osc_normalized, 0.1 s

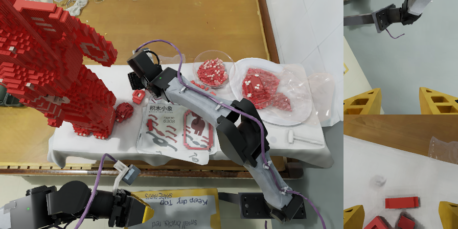R 454 117 60, 58 31 -75, 37 -92 -10, 69. L 5 72 196, -15 -93 -32, -14 -30 94, 35. Camera 61 15 747, 33 0 -94, 0 -100 0

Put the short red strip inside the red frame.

[0.005, 0.005, -0.037, -0.029, -0.002, 0.008, -0.50, 0.000, 0.000, 0.000, 0.000, 0.000, 0.000, 0.24]
